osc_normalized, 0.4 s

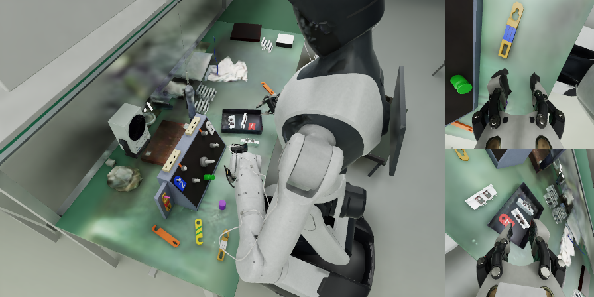R 260 -289 128, 72 41 -57, 70 -46 55, 35. L 219 77 65, 18 -34 -92, -93 -35 -5, 42. Camera 48 628 995, 26 -56 -79, -91 -41 0

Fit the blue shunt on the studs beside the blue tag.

[0.000, 0.000, 0.000, 0.000, 0.000, 0.000, 0.41, 0.147, -0.235, -0.063, 0.137, 0.070, -0.386, 0.32]
